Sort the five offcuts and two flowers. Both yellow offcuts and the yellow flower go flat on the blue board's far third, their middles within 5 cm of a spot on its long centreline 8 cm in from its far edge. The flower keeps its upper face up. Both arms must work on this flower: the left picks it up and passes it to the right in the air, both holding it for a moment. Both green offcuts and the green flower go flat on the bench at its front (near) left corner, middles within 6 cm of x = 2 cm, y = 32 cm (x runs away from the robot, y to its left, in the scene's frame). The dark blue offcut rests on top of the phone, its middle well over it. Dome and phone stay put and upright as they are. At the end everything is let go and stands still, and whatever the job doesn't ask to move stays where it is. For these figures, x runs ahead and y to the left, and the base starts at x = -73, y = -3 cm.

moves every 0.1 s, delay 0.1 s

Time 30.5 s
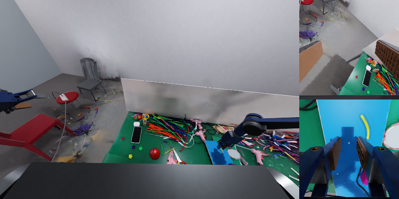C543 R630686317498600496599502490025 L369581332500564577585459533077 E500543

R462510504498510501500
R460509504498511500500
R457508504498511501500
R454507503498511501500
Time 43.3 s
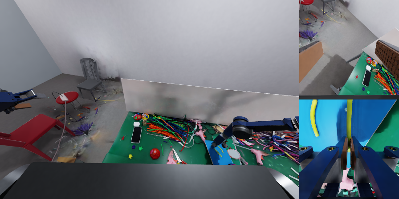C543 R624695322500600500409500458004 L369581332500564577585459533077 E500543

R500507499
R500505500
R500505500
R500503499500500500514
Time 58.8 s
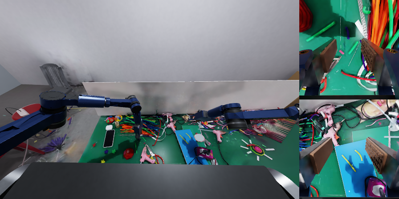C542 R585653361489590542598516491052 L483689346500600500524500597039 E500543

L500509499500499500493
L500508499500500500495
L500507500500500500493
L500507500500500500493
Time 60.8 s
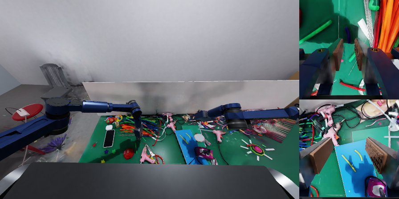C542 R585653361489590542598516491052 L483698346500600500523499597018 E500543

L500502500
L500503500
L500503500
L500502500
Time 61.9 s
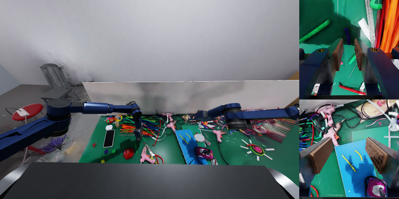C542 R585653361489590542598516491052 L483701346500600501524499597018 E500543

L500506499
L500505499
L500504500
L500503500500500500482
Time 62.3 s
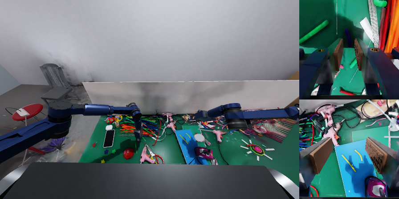C542 R585653361489590542598516491052 L483704345500600501525499597018 E500543

L500501500500500500482
L500500500500500500493
L500500500500500500495
L500500500500500500495
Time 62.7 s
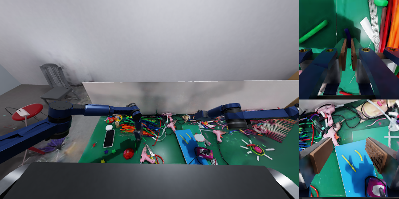C542 R585653361489590542598516491052 L483705345500600501525499597006 E500543

L500500500500500500495
L500495500
L500490500
L500488501
L500487500
L500487501
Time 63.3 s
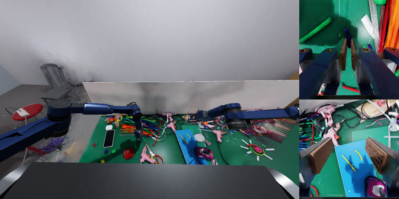C542 R585653361489590542598516491052 L484701344500600500526500597006 E500543

L500487501
L500488501
L500488501
L500487501
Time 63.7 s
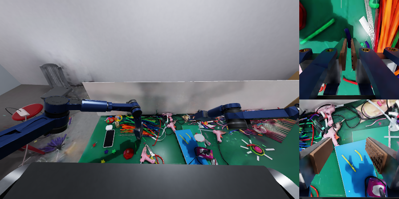C542 R585653361489590542598516491052 L484695344500600500526500597006 E500543

L500487500
L500488500
L500488501
L500493501
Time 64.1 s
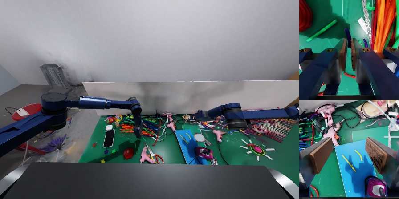C542 R585653361489590542598516491052 L484690344500600500526500597006 E500543

hold
hold
hold
L495501502500499500495
L482503506499497499495
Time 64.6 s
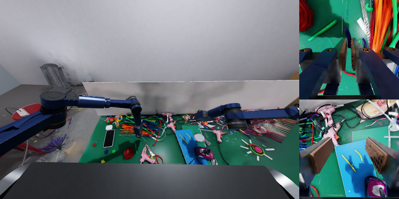C542 R585653361489590542598516491052 L483689345500600500526500597006 E500543

L465506511499495499495
L447509514500494500495
L435510513500493500495
L427509511500491500495
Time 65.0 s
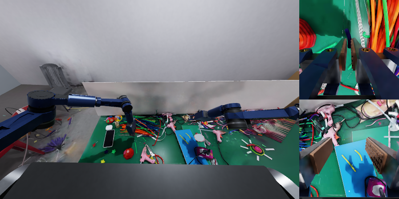C542 R585654361489590542598516491052 L463692350502600500517500599006 E500543

L422507506500491500495
L423505501500492501495
L429503497500492501495
L438501496500493501495
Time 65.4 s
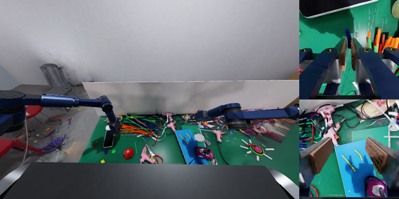C542 R585654361489590542598516491052 L435694352502600500506500600006 E500543

L454499494500495501495
L472499496500497501495
L489500498
L498500500
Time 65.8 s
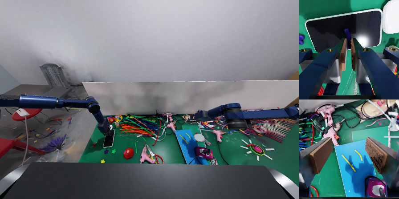C542 R584654361489590542598516491052 L418694351500600500499500600006 E500543

hold
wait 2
L500505500
L500510500
L500511499
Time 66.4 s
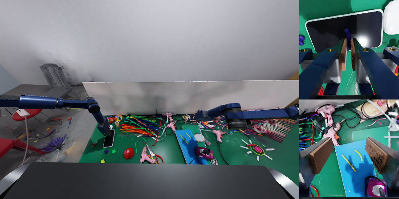C542 R585654361489590542598516491052 L418695351501600500499500600006 E500543

L500511499
L500510500
L500509500
L500507500
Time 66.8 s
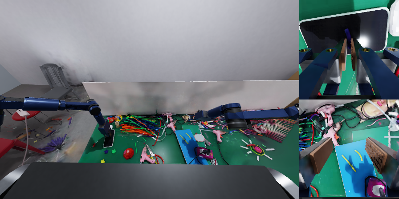C542 R585654361489590542598516491052 L418699351501600500499500600006 E500543

L500505500
L500503500500500500514
L500501499500500500511
L500500500500500500509
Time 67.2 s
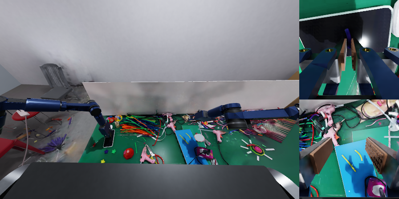C542 R585654361489590542598516491052 L418701351500600500499500600016 E500543

hold
hold
hold
L500495500
L499490500
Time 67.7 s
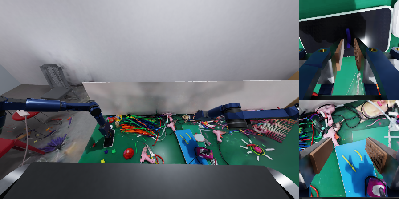C542 R585654361489590542598516491052 L418701350501600500499500600016 E500543

L499489500
L500489500
L501488501500500500505
L500488501500499500505
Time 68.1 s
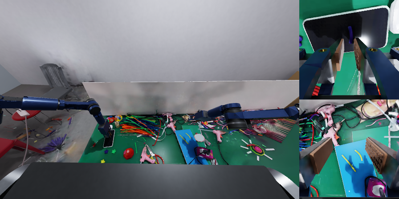C542 R585654361489590542598516491052 L418696350501600500500500600017 E500543

L500489501501499500506
L500489501
L500488500500500500505
L500488501
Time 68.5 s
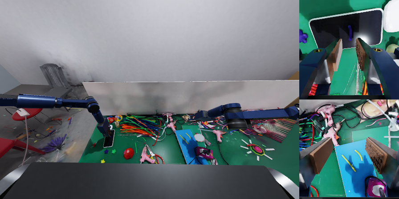C542 R585654361489590542598516491052 L419691350501600500499500600023 E500543

L500494501
hold
hold
hold
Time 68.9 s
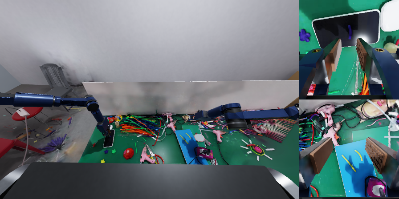C542 R585654361489590542598516491052 L419689350501600500499500600025 E500543

L504501502500502500500
L518502505500506500500
L533503510500511500500
L552504511500517499500
L565503510500521499500
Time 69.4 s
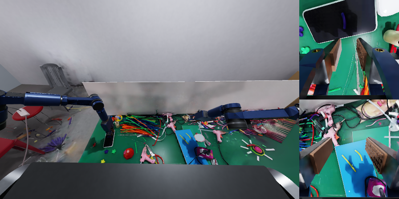C542 R585654361489590542598516491052 L431690354501600500515500599025 E500543

L576501506500523499500
L583499501500524499500
L583496495500525500500
L580494489500524500500
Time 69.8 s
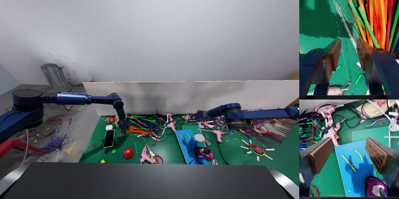C542 R585653361489590542598516491052 L460690355501600500546500589025 E500543

L572493484500522500500
L559493483500518500500
L545494484501513500500
L526496489501508500500
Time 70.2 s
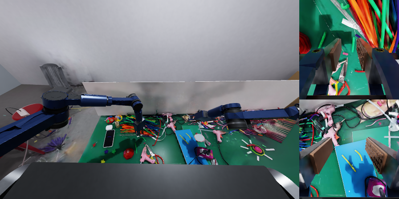C542 R585653361489590542598516491052 L487687348501600500570500571025 E500543

L509499496500503500500
L502500499
hold
hold
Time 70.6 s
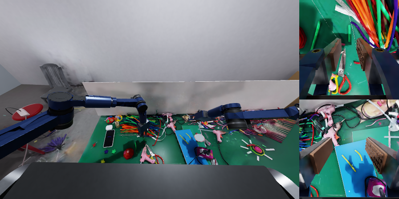C542 R585653361489590542598516491052 L492687346501600500574499568025 E500543

hold
L500505500
L500510501
L500512500
L499512500
L499507500
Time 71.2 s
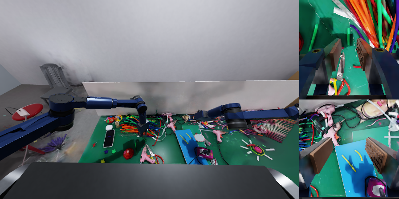C542 R585653361489590542598516491052 L491690347500600501573499568025 E500543

L500506500500501500496
L500508500
L499507500
L500507500
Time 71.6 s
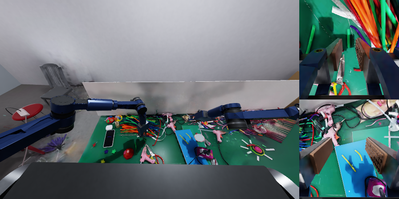C542 R585653361489590542598516491052 L491693347500600501574499567021 E500543

L500507500
L500506500
L500505500
L500505500
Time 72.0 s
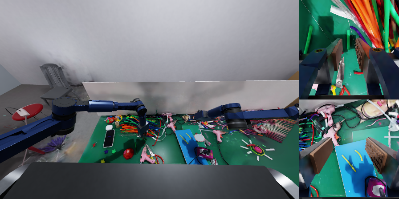C542 R585653361489590542598516491052 L491696348500600501574499567021 E500543

L500505500
L499504500
L500504500
L500504500
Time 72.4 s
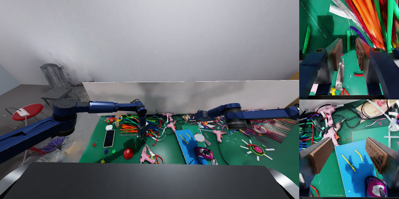C542 R585653361489590542598516491052 L491698348500600501574499567021 E500543

L500503500
L500502500
L500502500
L500503500
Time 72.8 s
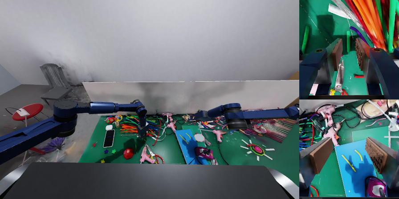C542 R585653361489590542598516491052 L491699348500600501574499567021 E500543

L500503500
L500503500
L500503500
L500502499
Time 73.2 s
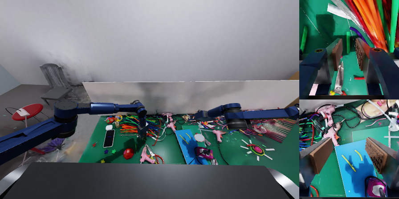C542 R585653361489590542598516491052 L491700348500600501574499567021 E500543

L500502499
L500503500
L500503500
L500502500
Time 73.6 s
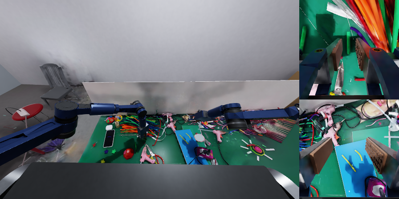C542 R585653361489590542598516491052 L491701348500600501574499567021 E500543

hold
hold
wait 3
L501504498
L502507495
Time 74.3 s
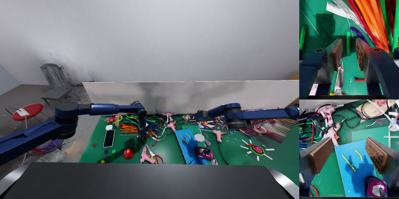C542 R585653361489590542598516491052 L491701348500600501574499567021 E500543

L501506496
L500505499
L500504500
L500504500
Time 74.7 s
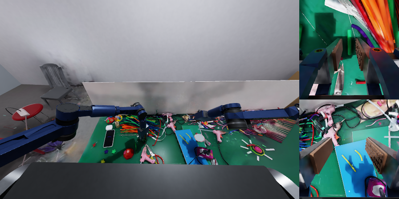C542 R585653361489590542598516491052 L491704347500600501574499567021 E500543

L500502500500500500479
L500501500500500500479
L500500500500500500490
hold
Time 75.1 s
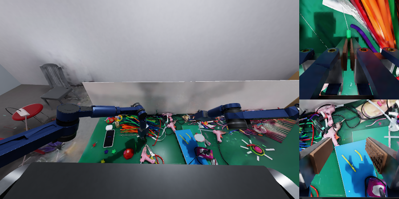C542 R585653361489590542598516491052 L492704347501600501574499567003 E500543

hold
hold
L500495500
L500490500
L499488501
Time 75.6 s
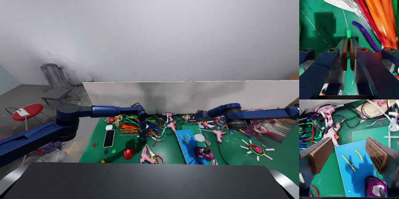C542 R585653361489590542598516491052 L492703345501600500575499567003 E500543

L500488501
L500488501
L500487500
L500487501
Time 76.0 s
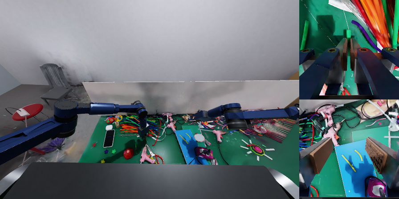C542 R585653361489590542598516491052 L492698345501600500575499567003 E500543

L500488501
L500488501
L500487501
L500487500
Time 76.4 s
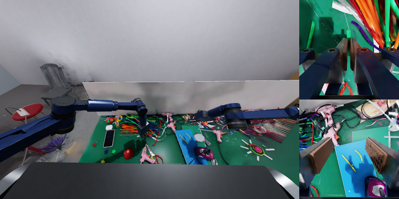C542 R585653361489590542598516491052 L492693345501600500575499567003 E500543

L500488500
L500488501
L500487501
L500493501
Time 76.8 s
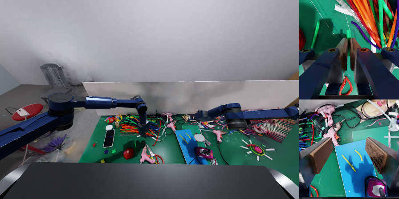C542 R585653361489590542598516491052 L492688345501600500575499567003 E500543

hold
hold
hold
L498500500
L492502502500498500497
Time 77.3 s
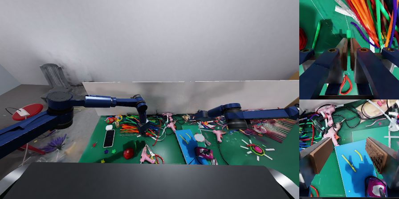C542 R585653361489590542598516491052 L492686346501600500575499567003 E500543

L482506504500496500498
L472509505500495500497
L463510504500494500497
L455511503500492500497
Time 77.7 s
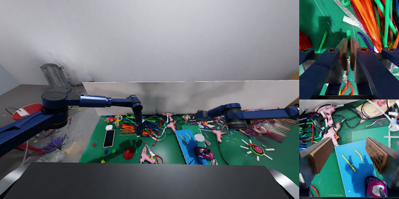C542 R585653361489590542598516491052 L483689347501600500570499571003 E500543

L448512501500491500497
L442512497500490500497
L437511493501489500497
L433509488501489500497
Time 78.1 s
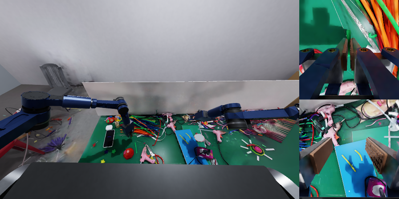C542 R585654361489590542598516491052 L461694347501600501559498580003 E500543

L430507480500488500498
L430504474500488500497
L432500469500488501497
L435495464499488501497
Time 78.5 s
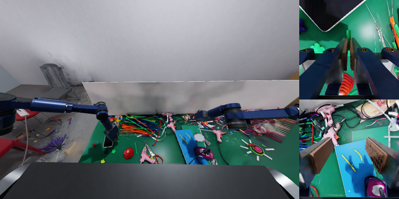C542 R585654361489590542598516491052 L432696338502600502544497590003 E500543

L439490459499488500497
L444487456500488500497
L450484452500489501497
L457481452500490501497
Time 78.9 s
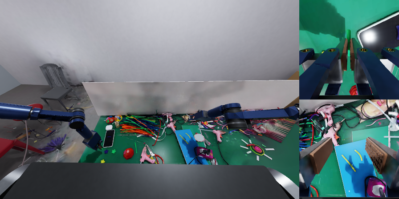C542 R584654361489590542598516491052 L408691321502600502527498596003 E500543

L465479453499490500497
L472478455499490501497
L478478458499492501497
L485478461499493500497
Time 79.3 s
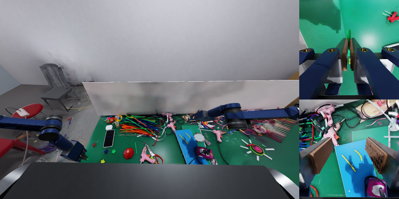C542 R584654361489590542598516491052 L394682301501600501513499599003 E500543

L488480466500493500497
L493483472500494500497
L495485477499496501497
L497490484499497501497
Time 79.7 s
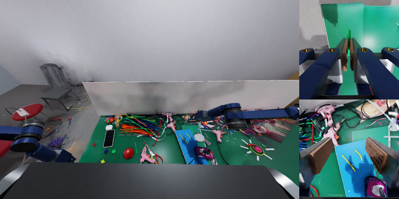C542 R584654361489590542598516491052 L390674287501600501503499600003 E500543

L499495491
L499498497
hold
hold
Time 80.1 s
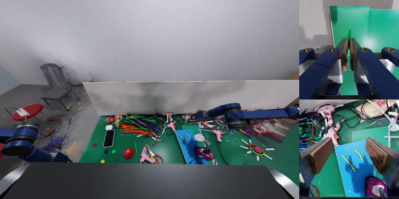C542 R584654361489590542598516491052 L390672284501600500501500600003 E500543

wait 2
L500506500
L500512500
L500514500
L501513499
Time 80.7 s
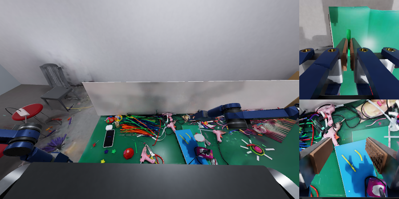C542 R584654361489590542598516491052 L389675284500600500501500600003 E500543

L501513499
L501513499
L500513499
L500514500
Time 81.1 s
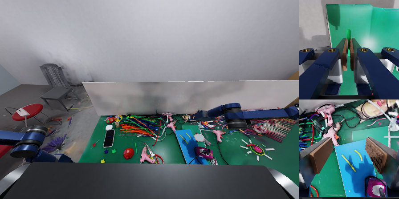C542 R584654361489590542598516491052 L389680284500600500501500600003 E500543

L501514500
L501513499
L500513499
L500513499
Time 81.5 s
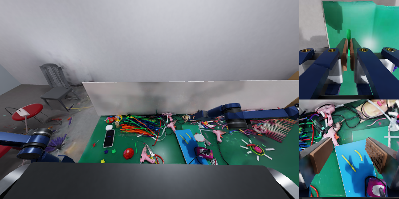C542 R584654361489590542598516491052 L389686284500600500501500600003 E500543

L501514499
L501514500
L500513499
L500513499
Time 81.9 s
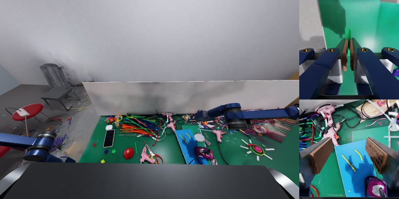C542 R584654361489590542598516491052 L389692284500600500501500600003 E500543

L500513500
L501513499
L501513499
L501514499
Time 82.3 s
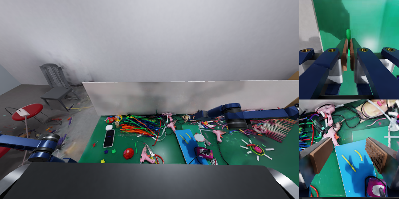C542 R584654361489590542598516491052 L389698284500600500501500600003 E500543

L500513500
L500512500
L500509499
L501506499
